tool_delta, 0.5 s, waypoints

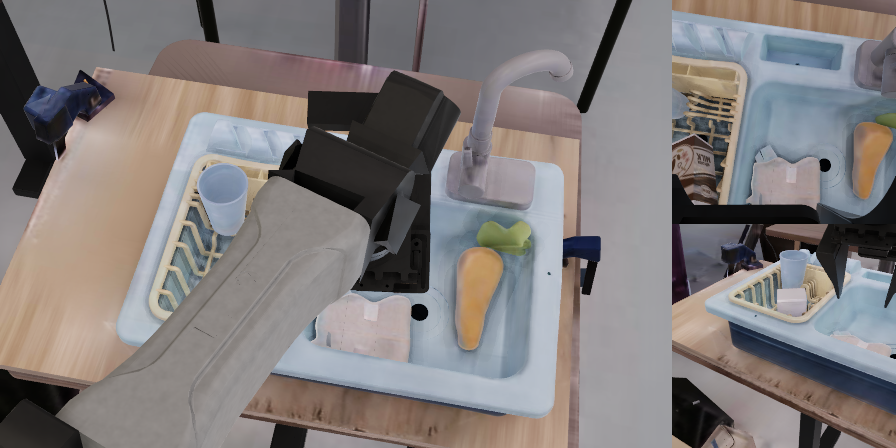R 22 661 340, 3 90 44, 100 -1 -5, 56. Camera 786, 0 85 52, 100 0 0

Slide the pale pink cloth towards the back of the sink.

R493497496503498498499
